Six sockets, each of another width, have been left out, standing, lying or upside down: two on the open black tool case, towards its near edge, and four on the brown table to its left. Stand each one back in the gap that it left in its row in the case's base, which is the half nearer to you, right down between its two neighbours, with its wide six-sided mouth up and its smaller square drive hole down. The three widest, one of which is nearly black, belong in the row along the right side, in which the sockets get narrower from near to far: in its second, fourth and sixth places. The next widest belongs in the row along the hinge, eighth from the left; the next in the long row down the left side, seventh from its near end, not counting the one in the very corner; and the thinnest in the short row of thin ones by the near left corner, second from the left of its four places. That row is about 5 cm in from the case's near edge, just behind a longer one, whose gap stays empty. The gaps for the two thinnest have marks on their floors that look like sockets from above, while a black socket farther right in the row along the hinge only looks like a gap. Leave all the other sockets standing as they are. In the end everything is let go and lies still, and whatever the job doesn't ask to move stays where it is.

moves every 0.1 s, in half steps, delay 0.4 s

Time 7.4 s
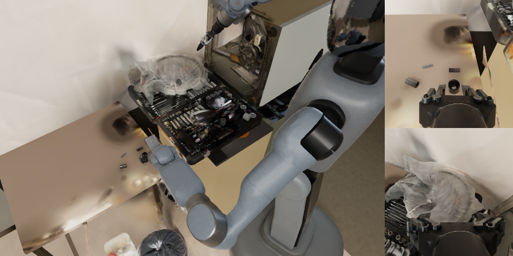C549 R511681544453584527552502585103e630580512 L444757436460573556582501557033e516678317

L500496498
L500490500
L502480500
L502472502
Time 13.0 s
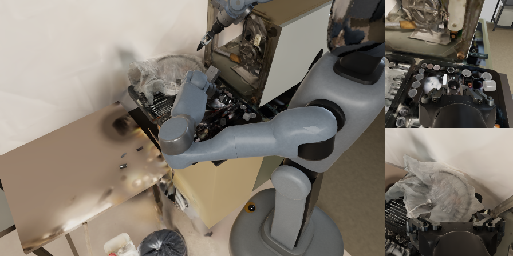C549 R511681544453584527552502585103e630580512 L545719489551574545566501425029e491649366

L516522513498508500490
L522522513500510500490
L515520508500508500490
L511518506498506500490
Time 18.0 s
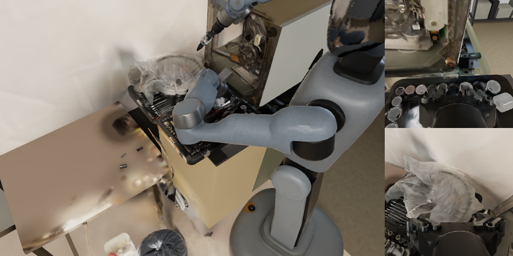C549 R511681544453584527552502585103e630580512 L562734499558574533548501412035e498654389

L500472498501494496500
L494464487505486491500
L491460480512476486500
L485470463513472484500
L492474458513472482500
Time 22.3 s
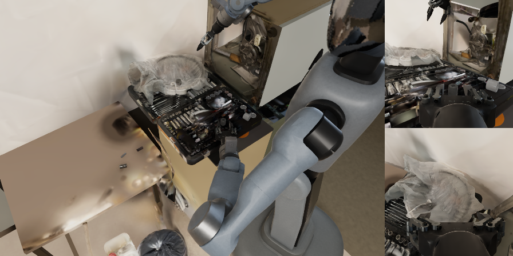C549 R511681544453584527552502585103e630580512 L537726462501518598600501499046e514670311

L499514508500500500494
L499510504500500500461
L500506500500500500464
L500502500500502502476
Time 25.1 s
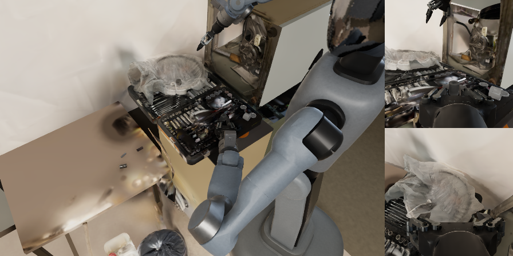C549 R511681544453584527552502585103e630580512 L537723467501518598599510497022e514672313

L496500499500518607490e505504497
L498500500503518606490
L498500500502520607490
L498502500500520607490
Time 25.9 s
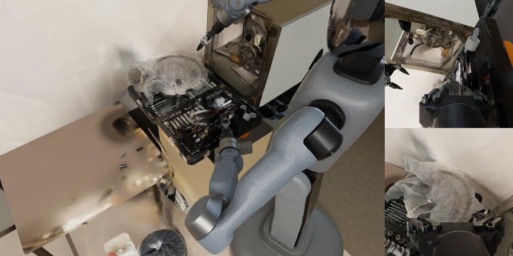C549 R511681544453584527552502585103e630580512 L537723467501518598494598482022e511670314

L498498500502520607490
L496502499500516597490e503502496
L496502499500514585490e509508493
L498502498501510559490
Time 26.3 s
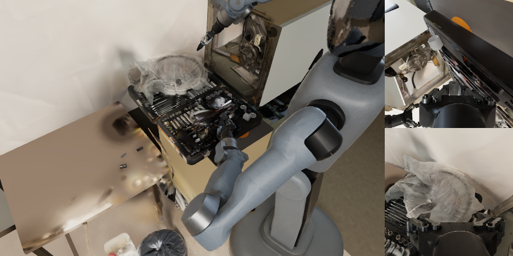C549 R511681544453584527552502585103e630580512 L537723467501517598423563490022e510668316

L498502498500506538490
L498518500497502518490
L498530500
L498538500496500501490
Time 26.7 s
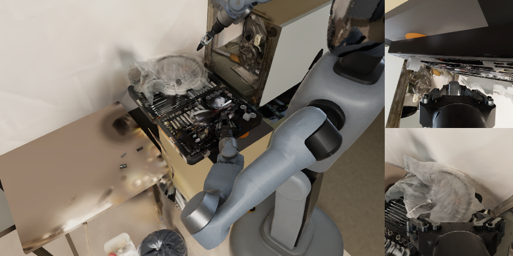C549 R511681544453584527552502585103e630580512 L536723467501517599401511499022e509668316

L498540498
L500528500
L500522498
L500518498
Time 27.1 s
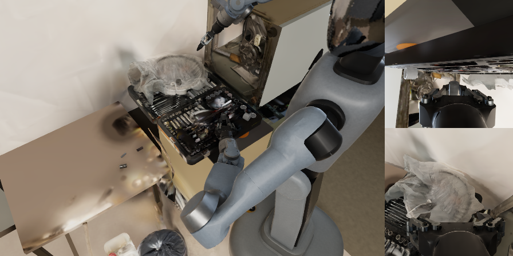C549 R511681544453584527552502585103e630580512 L536725468500517598400499501022e509669317

L500516498
L500512498
L500508498498502500518
L502506498498502500518
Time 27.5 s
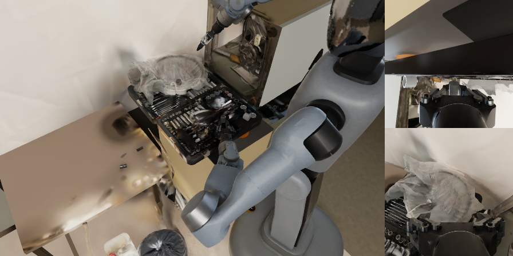C549 R511681544453584527552502585103e630580512 L536730468500519598400498500022e509671319

L500504500498500500516
L498504500498500500506
L498504498
hold
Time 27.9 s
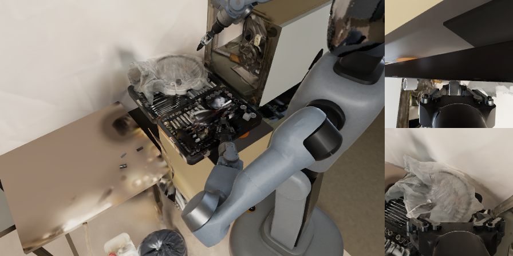C549 R511681544453584527552502585103e630580512 L537731468501519598400498501034e510671319

hold
hold
L498500500496500499500
L498500500494500501500
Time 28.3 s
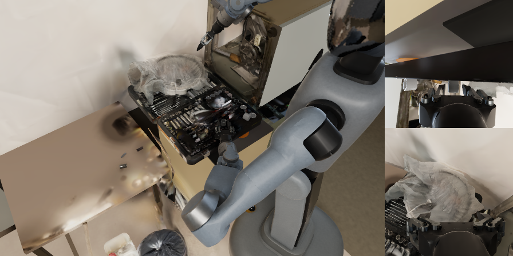C549 R511681544453584527552502585103e630580512 L536732467501519598400499501040e509671319

L502494500488500500500
L502494498480500499500
L502486500474500500500
L500484500471500502500e492484499
L504480501469500502500e491490505
L502484500468500499500
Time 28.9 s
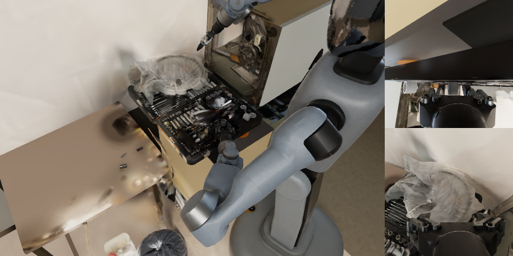C549 R511681544453584527552502585103e630580512 L536733466501530595400499501040e508669318

L504482503470500500500
L501484504469500502500
L506488501467502501500
L502486502469502502500
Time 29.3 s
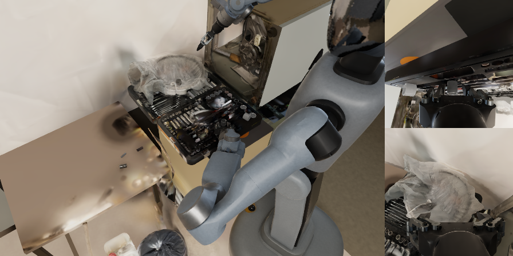C549 R511681544453584527552502585103e630580512 L536733465500552585400499501040e506666320

L500488502469500502500
L500492502467500501500e469486576
L499492506484502502500e476480551
L491494507
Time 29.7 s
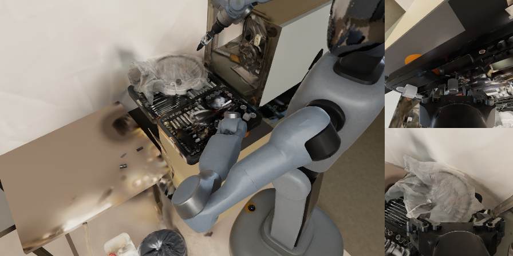C549 R511681544453584527552502585103e630580512 L536732464500569572400499501040e502666327

L499504496
hold
hold
hold
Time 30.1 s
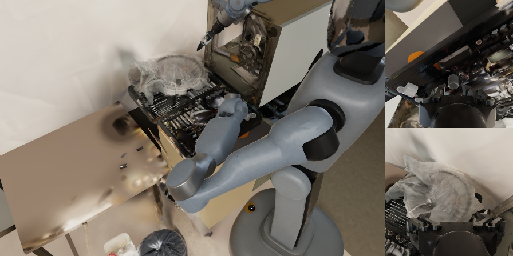C549 R511681544453584527552502585103e630580512 L536731465500580560400498502040e498664338

hold
L502500498500500500494
L505500497500500498494
L505500497500500498461e491482505
L504500499500500500464e491482507
L500496502500500502476
L502496502500500500478
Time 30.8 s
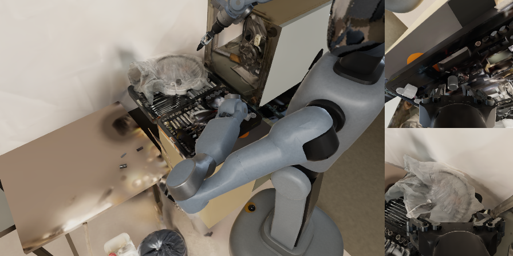C549 R511681544453584527552502585103e630580512 L536731464500580560400498502036e498664338

L502496502500500500478
L500498502500500500478
L502492502
L500486500
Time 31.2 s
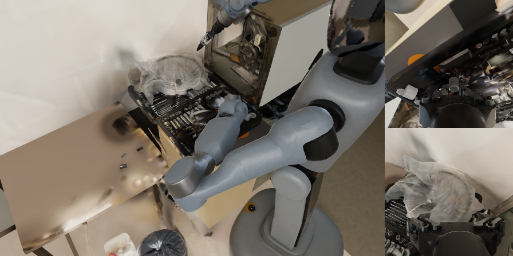C549 R511681544453584527552502585103e630580512 L536731464500580560400499501022e497662338

L500478502e485464508
L498474502e480454511
L496482501
L498494500
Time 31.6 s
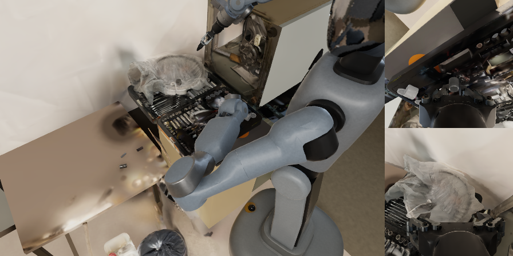C549 R511681544453584527552502585103e630580512 L537731464500580559400499502022e497661339

hold
hold
hold
L506496517500498500490
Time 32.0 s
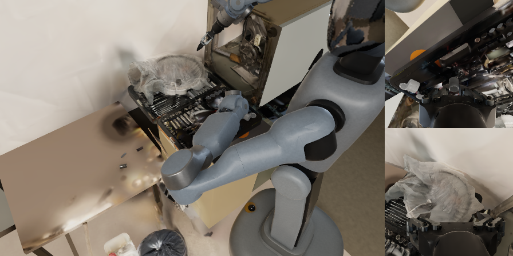C549 R511681544453584527552502585103e630580512 L537727464500580560400499502022e494657341

L511490536500496500490
L518490559500494500490
L514494569500490500490e488490595
L515496563500492500490e489476591
L507498562499492504490
L512502567500490502490
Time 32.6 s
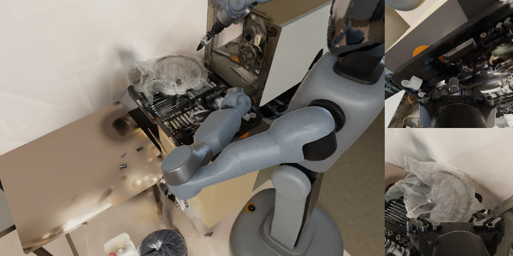C549 R511681544453584527552502585103e630580512 L539726470499581559400499499022e494657349

L518502569500490500490e509492590
L516504569500490500490e511486589
L510504570500492502490
L511508564498492500490
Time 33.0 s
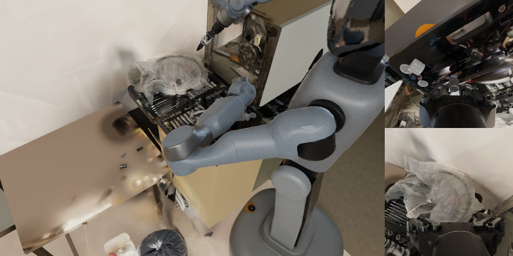C549 R511681544453584527552502585103e630580512 L544725483495581559400499493022e493656366

L504506541498492500490
L503506535500494500490
L506508531500494500490e511488538
L508508531e510486540
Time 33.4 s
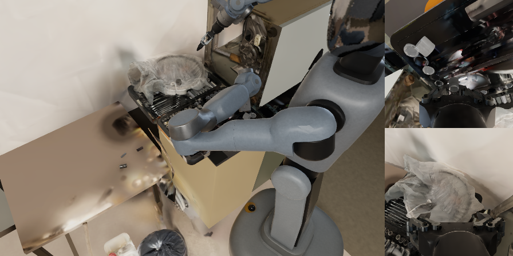C549 R511681544453584527552502585103e630580512 L548726495493581559401499489022e496656381

L502506527
L499506522500496500490
L502506516
L502506514
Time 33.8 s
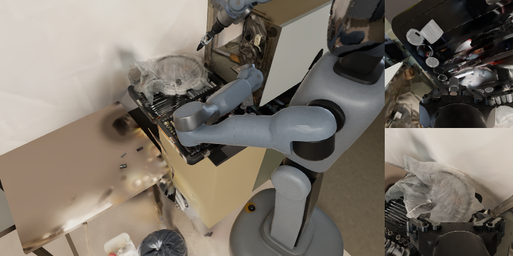C549 R511681544453584527552502585103e630580512 L550727502490581558401500484022e499656389

L502504512498498500490
L502504512
L502504512500498500490
L501504510
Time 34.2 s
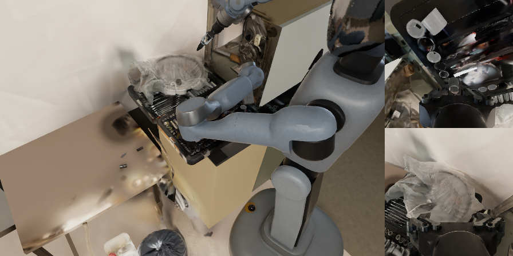C549 R511681544453584527552502585103e630580512 L550728505489581558401499483022e501656393

L499502506e503494510
L499500504e501492508
hold
hold
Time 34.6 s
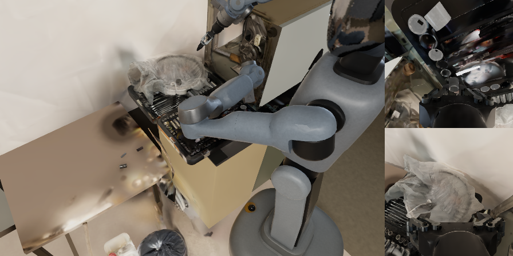C549 R511681544453584527552502585103e630580512 L551729508489581557402499482022e502656396

hold
hold
L498508502
L498516502
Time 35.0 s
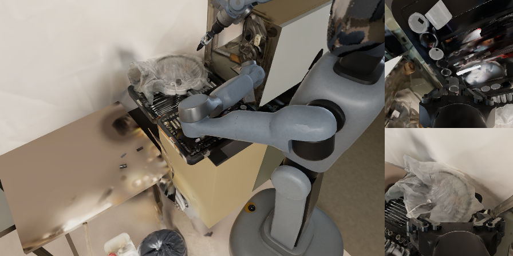C549 R511681544453584527552502585103e630580512 L551729508489581557402499482022e502655396

L500516502
L504514501
L506510501
L506512501
L508512501
L510514501
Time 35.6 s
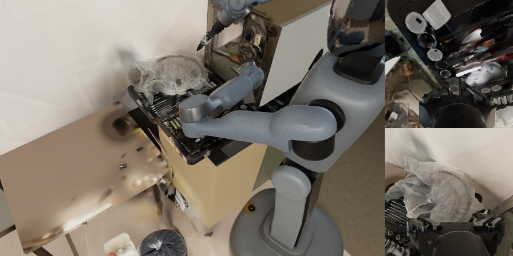C549 R511681544453584527552502585103e630580512 L551731509489581558402499482022e503656397

L508512501
L506508503
L502510500
L502510500
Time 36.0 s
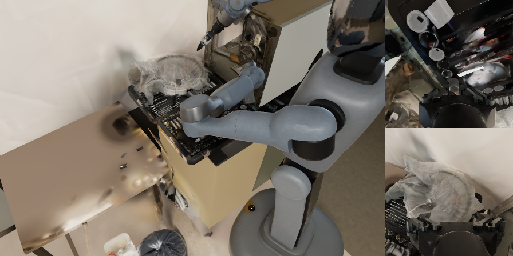C549 R511681544453584527552502585103e630580512 L552732510489581558402499482022e503657397

L502508500
L502504500
hold
hold
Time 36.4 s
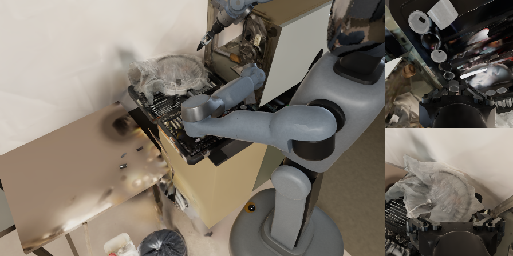C549 R511681544453584527552502585103e630580512 L552733510489581557402499482022e504657398

hold
L500502498500498500514
L500502500500498500510
L502500500500500500508
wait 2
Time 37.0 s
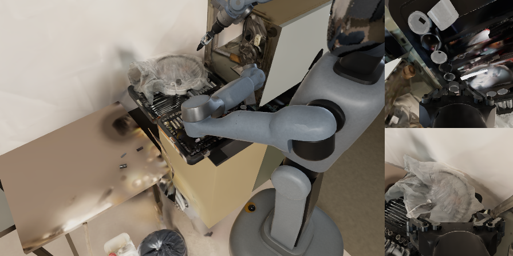C549 R511681544453584527552502585103e630580512 L553734510489581557402499482022e504658398

hold
hold
L501484496498498500500
L501468494498494498500
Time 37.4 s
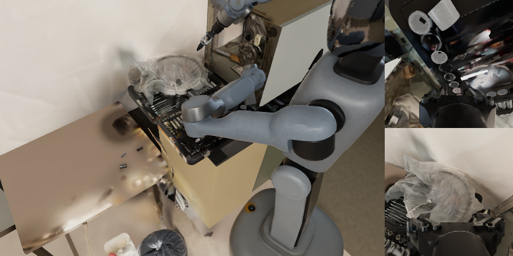C549 R511681544453584527552502585103e630580512 L553734510488581557402499481031e504658398

L510458473497484495500
L519460450495474491500
L524474461497484492500
L525486457497484492507
L519492440494474489507
L526492447496480489505
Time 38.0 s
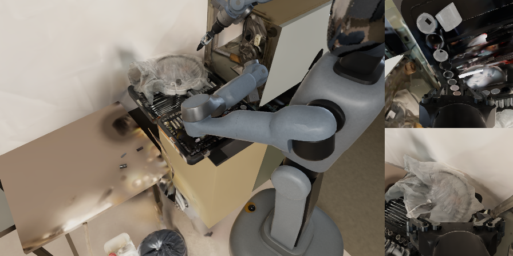C549 R511681544453584527552502585103e630580512 L553728504484583553405501469031e504658398

L526492447497480490505e492484501
L523494437496474487500e490474501
L517494450497482493500
L517498450499482492505
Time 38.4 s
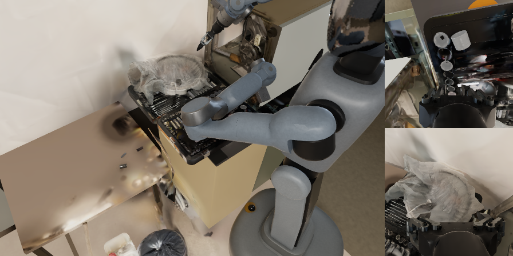C549 R511681544453584527552502585103e630580512 L558726495483586548410506457037e504660397

L520500446497478490500e492480499
L524500447497480490500e489468504
L510496475501490496500
L510502475501492496500
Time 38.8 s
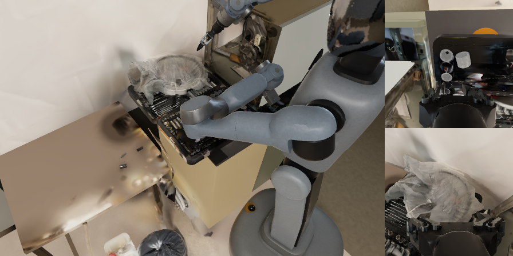C549 R511681544453584527552502585103e630580512 L561725484481588544419512442042e503657397

L506504473499490496500e493466507
L510506471499490496500e492454513
L503498482500492498500
L507502483500494498500
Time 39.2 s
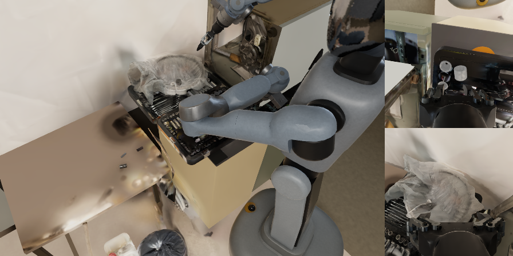C549 R511681544453584527552502585103e630580512 L564725477482589541427516434045e502654397

L504502484e497466510
L504504484500496498500e496458512
L501498490500496498500
L504502486498496498500
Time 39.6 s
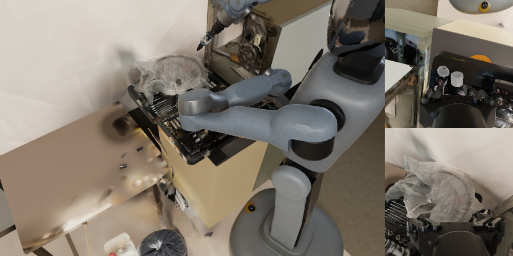C549 R511681544453584527552502585103e630580512 L566726473482590540432518429045e501649398

L504502488500496498500
L501500492e499482506
L501502494e501482508
hold
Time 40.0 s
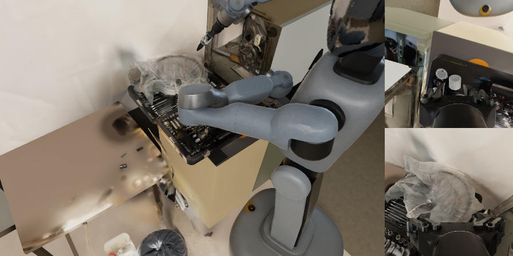C549 R511681544453584527552502585103e630580512 L567726470482590539434519427045e501645399

hold
hold
hold
L499512504
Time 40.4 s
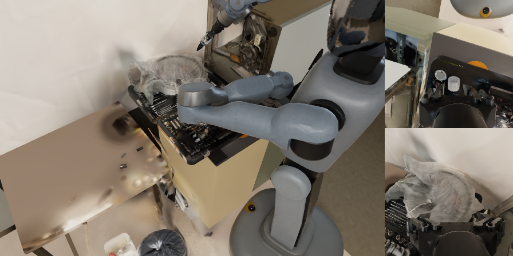C549 R511681544453584527552502585103e630580512 L567727469482590539435519426045e501643400

L497524508
L495528507
L497526506
L499518506
L497514504e503498505
L497508504498502500460e501494504
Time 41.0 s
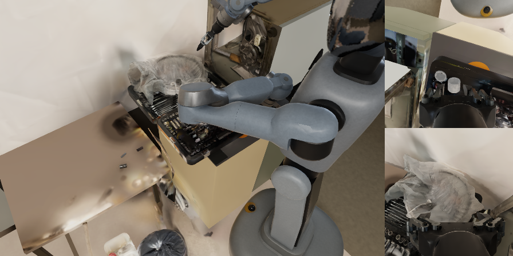C549 R511681544453584527552502585103e630580512 L567729470482590540435519427045e501644400

L496504501498500502460
L498500502500500502466
L498500502500500500467
L498500502500500500467
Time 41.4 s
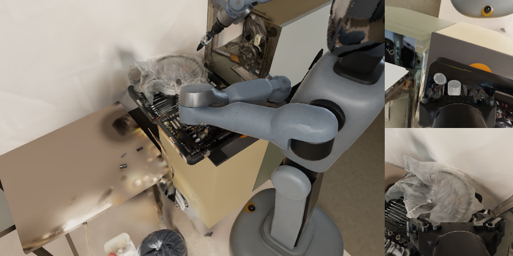C549 R511681544453584527552502585103e630580512 L567732471483590539435519427040e501645400

L498500500500500500467
L498494500
L498488500
L500480502
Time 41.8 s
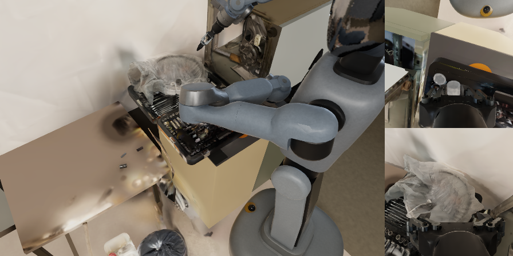C549 R511681544453584527552502585103e630580512 L567733471482590539434519427033e502645401

L502474500
L502482500
L502492500
hold
hold
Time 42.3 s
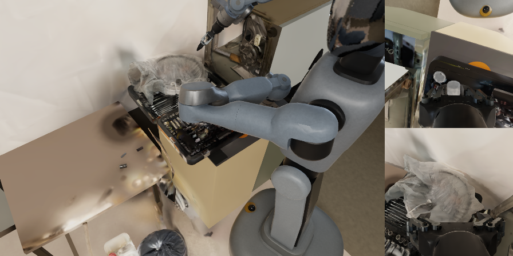C549 R511681544453584527552502585103e630580512 L566730471482591538435518427033e501643401

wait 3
L500498502498496498490
L500498502495494495490
L499496504490488488490
L499496504486482484490
L498496512485478480490e498492500
